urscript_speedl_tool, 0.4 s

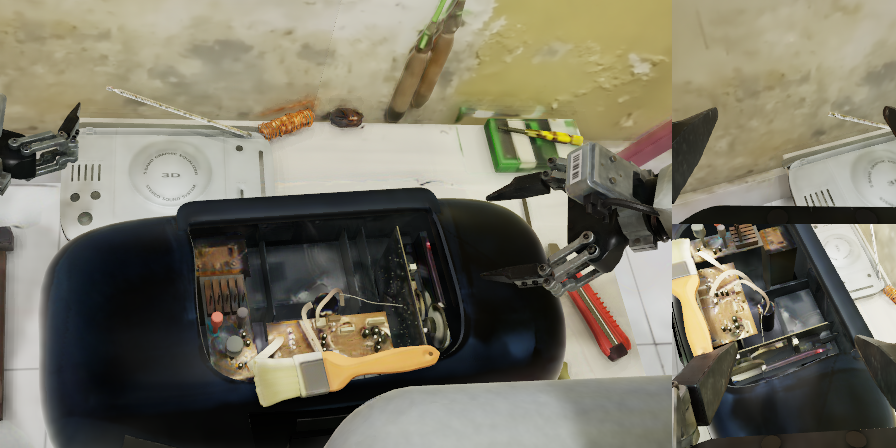R 258 603 351, -65 74 16, 13 -10 99, 79. L -189 683 516, 17 28 94, 98 1 -18, 101. Camera 893, 16 85 49, 98 -18 0

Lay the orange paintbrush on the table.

speedl(in_tool([0.101, -0.170, 0.092, 0.47, -0.17, -0.36]), a=5) # right
rq_move(73) # right
speedl(in_tool([0.000, 0.000, 0.000, 0.00, 0.00, 0.00]), a=5) # left
rq_move(0) # left
